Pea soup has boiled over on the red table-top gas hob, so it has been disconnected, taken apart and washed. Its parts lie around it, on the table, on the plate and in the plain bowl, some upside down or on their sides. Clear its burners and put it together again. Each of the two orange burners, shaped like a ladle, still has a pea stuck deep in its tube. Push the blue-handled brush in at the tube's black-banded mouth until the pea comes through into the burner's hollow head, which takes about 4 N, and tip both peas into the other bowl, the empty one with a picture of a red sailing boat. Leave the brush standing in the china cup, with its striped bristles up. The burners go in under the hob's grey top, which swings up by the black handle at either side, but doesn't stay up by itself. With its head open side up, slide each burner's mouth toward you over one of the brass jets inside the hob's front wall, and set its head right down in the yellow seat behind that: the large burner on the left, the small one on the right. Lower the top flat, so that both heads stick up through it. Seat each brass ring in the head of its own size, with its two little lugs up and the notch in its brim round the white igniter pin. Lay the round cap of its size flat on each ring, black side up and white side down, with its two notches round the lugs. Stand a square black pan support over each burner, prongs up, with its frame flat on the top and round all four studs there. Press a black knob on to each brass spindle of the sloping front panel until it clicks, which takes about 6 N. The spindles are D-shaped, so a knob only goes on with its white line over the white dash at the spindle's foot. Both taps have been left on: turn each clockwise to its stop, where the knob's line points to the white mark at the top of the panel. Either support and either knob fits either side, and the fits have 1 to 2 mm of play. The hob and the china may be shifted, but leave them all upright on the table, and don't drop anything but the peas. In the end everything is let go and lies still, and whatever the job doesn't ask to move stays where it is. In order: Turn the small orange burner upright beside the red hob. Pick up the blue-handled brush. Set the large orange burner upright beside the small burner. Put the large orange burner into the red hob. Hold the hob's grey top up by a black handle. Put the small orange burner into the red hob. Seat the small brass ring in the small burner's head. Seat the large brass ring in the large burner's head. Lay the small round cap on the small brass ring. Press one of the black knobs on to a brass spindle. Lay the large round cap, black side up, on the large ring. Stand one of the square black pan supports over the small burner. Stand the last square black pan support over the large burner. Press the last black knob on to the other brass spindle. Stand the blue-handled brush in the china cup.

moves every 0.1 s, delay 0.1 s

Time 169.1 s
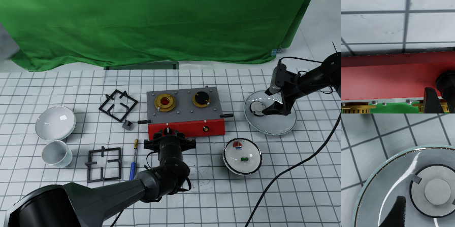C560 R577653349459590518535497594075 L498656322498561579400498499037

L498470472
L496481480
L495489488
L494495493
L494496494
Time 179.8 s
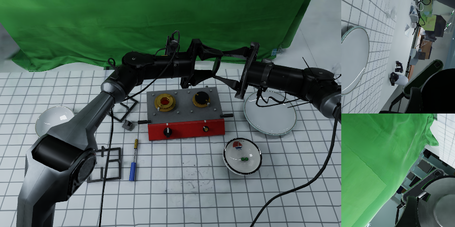C560 R532616354416529545477557421058 L532613355595524521519404523058

L500499500500500500460
L500499500500500500460
L500499500500500500460
hold
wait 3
R500501500500500500517
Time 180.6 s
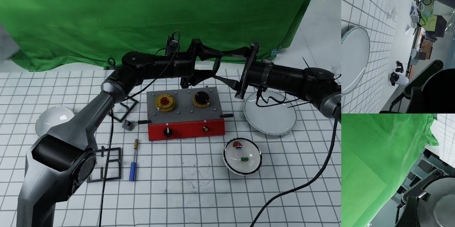C560 R532616354416529545477557421058 L532613355595524521519404523058

R500501500500500500517
R500501500500500500514
hold
R511498494
R522495488
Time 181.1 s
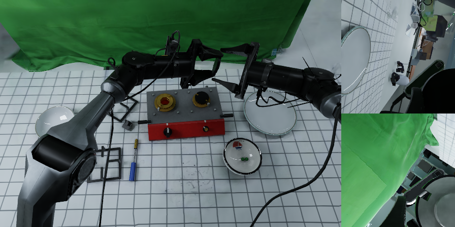C560 R532616353415529545478557421074 L532613355595524521519405523058

R527494484
R527494484500500498500
R516497489
R508499493
R503501496
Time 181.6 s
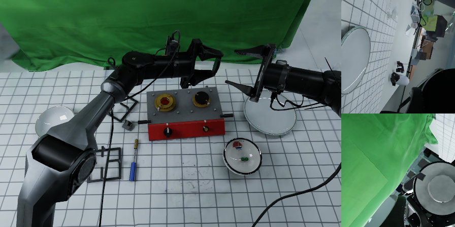C560 R541613349415529545478557421074 L532613355595524521519404523058

R502502497
R502502497
R502502497
R502501498
hold
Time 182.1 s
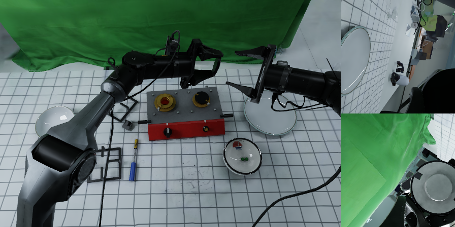C560 R541613349416530545478557421074 L532613355595524521519404523058

hold
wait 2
R506500489504500492500 L499510495503502507490
R512500479508499484500 L498521490505504515490
R523502465515498472500 L493536484509507527490
R531504458519498463500 L488547480512509535490
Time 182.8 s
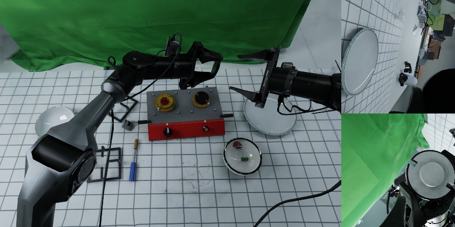C560 R544612341419538545488564424074 L532617353592534520531407517058

R537508453520497458500 L479551481513510539490
R539510453520496457500 L472551484513510541490
R541512453520495456500 L464546489514509541490
R543513453519495456500 L458541493515508541490
R544514454518494455500 L453532499516508541490
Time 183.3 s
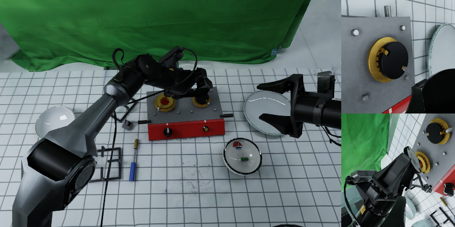C560 R559614319445565553536576445074 L521636347564574519577436492058

R545514455517494455500 L449525504516507541490
R545514456516493454500 L447516508517506539490
R546513457515493454500 L447510511517505538490
R546513459513492453500 L455512511515504531490
R545512460512492453500 L463517510513503526490
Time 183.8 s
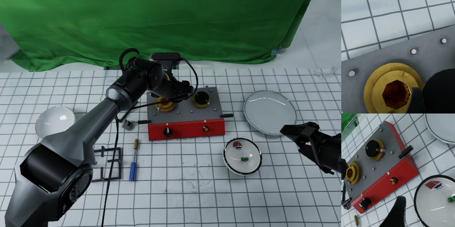C560 R576618298482575564580548465074 L501643350523591534595487473058

R542510465510492455500 L477524507508502516490
R538508469508493458500 L489527504504501508490
R530505478506495466500 L495519503502500504490
R524502484505496473500 L497513501
R516498494504497483500 L497508501
